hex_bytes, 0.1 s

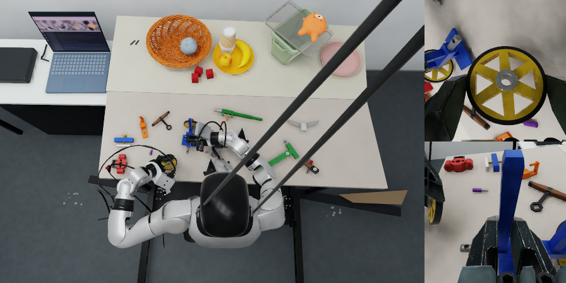R -88 965 325, -93 35 10, 12 6 99, 10. L -162 989 234, 42 78 45, -54 62 -57, 68. Camera 1046, 1 95 31, 100 -1 0

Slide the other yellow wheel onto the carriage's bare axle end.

800800800800800800FFF8457C184C7EF7BD994A9C
